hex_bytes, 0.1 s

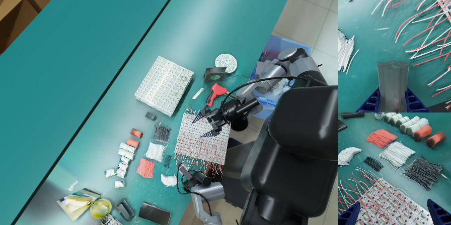R 146 969 188, -77 50 -39, -45 0 89, 80. L 114 1098 -50, -16 97 21, 74 -2 67, 28. Camera 1143, 0 96 28, 100 0 0

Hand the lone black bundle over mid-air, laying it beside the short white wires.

8008008008008008003A17F27F781F8008097FFFFF
